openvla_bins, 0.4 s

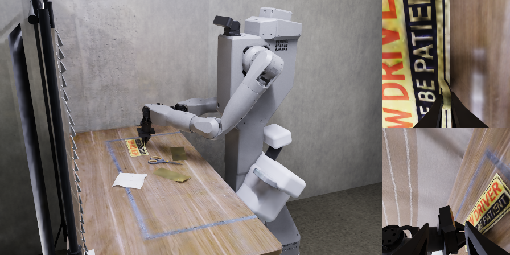R -246 -72 2338, -85 25 -47, -6 83 55, 39. L -283 96 2222, -16 89 43, 95 2 30, 9. Camera 874, 0 -94 -34

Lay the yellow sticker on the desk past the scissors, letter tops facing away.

131 121 134 127 132 134 114 125 127 126 128 128 128 16
